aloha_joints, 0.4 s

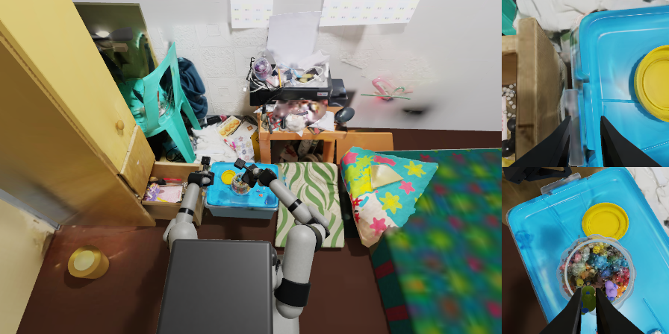R joints -26 21 -38 -104 2 58 -38, 514 21 161, 28 51 -81, 89 -45 2, 12. L joints -12 17 -8 -88 22 58 3, 572 220 70, 56 -5 -83, -11 -99 -1, 24. Camera -166 -32 1327, 54 1 -84, 3 -100 0
[-0.209, 0.291, -0.140, -1.540, 0.383, 1.008, 0.055, 0.27, -0.448, 0.374, -0.665, -1.813, 0.037, 1.010, -0.663, 0.13]

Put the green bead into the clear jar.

[-0.205, 0.295, -0.142, -1.551, 0.385, 0.996, 0.047, 0.27, -0.458, 0.279, -0.688, -1.702, 0.001, 1.003, -0.660, 0.06]
